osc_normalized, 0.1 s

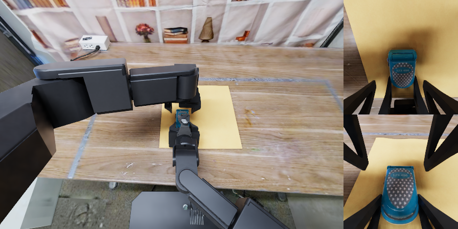R 487 -13 21, 90 -1 -44, -1 -100 0, 52. L 522 -8 68, -6 0 -100, -3 -100 0, 72. Base. Camera 222 23 545, 51 1 -86, 0 -100 -1

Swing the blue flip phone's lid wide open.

[-0.003, -0.001, -0.010, -0.008, -0.002, 0.005, 0.77, -0.003, 0.001, -0.018, 0.000, 0.006, 0.012, -0.44, 0.000, 0.000, 0.000]
